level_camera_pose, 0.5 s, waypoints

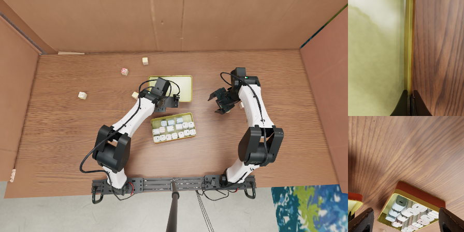R 194 808 305, -44 90 2, 51 27 -81, 61. L -66 857 342, 6 93 35, 1 35 -94, 2. Camera 932, 0 96 29, 100 0 0
R549702326456590502551527419061 L483714335506593535501535406002

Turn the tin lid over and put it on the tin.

R546694326434575505516521404062 L485701336512568572497573431000
